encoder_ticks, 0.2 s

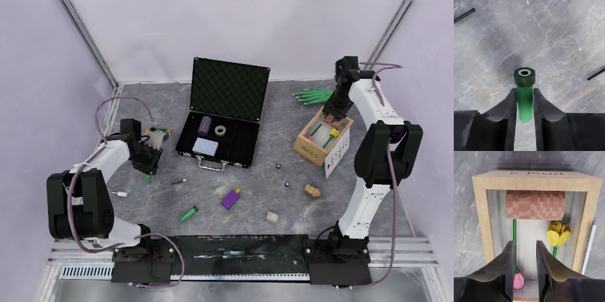R joints -3 116 102 -54 14 35, 449 -345 125, 35 -25 -90, -64 -76 -4, 22. L joints 5 86 50 -37 10 30, 275 317 41, 29 -15 -95, -45 -89 0, 16. Camera -112 15 859, 49 3 -87, 1 -100 -3
2018,3365,3209,1428,2202,2450,22,2104,3031,2613,1628,2158,2392,16

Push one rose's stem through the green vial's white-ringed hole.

2032,3352,3210,1373,2140,2476,22,2104,3031,2613,1628,2158,2392,0
